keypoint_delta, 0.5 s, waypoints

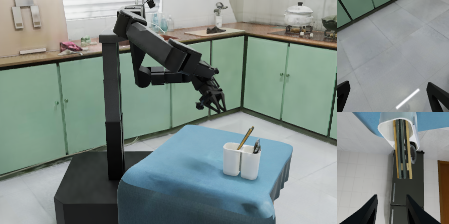R 229 582 1622, 50 62 -61, 74 7 67, 35. L 305 696 2300, 82 56 10, 2 15 -99, 99. Base. Camera 856, 0 34 94, 100 0 0

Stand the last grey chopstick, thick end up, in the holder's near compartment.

R489500509493500496501501502 L500500500500500500500501500 B500500500
